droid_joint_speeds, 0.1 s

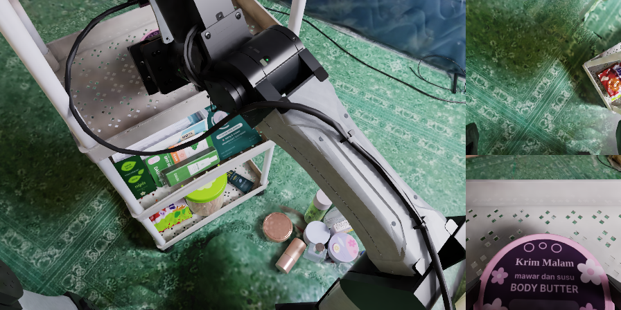R joints 41 94 116 -54 9 6, 353 47 585, 73 44 -52, 51 -86 -1, 77. L joints 41 90 110 -89 18 36, 269 395 489, 46 -1 -89, 2 -100 2, 98. Camera -35 -34 945, 49 -2 -87, -4 -100 0

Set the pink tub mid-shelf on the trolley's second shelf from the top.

[-0.02, 0.02, -0.07, 0.06, -0.02, -0.02, 0.26, 0.00, 0.00, 0.00, 0.00, 0.00, 0.00, 0.00]
